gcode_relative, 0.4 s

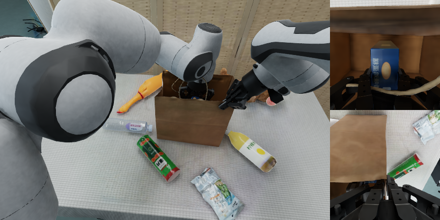R 473 -141 275, 0 50 -86, -100 3 3, 3. L 544 -47 185, 1 0 -100, -2 -100 0, 37. Camera 7 40 789, 63 3 -78, 9 -100 3

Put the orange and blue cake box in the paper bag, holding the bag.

T1 G91 G1 X0.0 Y0.0 Z0.5 A0.0 B0.0 C0.0 S0.2
T2 G91 G1 X0.1 Y-0.2 Z-0.4 A0.0 B0.0 C0.0 S0.0
